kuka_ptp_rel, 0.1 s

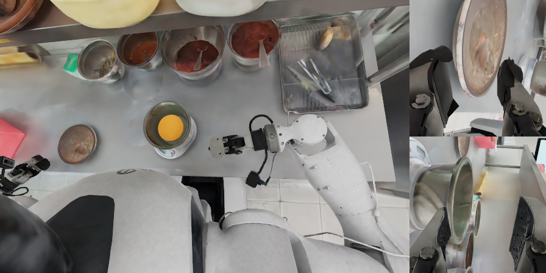R joints -119 -23 109 -124 -128 2 -75, 193 -152 199, -19 97 -16, -3 15 99, 52. L joints 141 -42 -139 -62 -50 -31 -82, 153 613 74, 75 -47 -46, 31 -37 88, 35. Camera 147 -201 696, 17 15 -97, 2 -99 -15

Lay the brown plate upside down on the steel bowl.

R: GRIP(51.7)
L: PTP_REL {A1 -1.14, A2 0.80, A3 3.08, A4 0.59, A5 -0.57, A6 0.04, A7 -1.02}
L: GRIP(34.1)
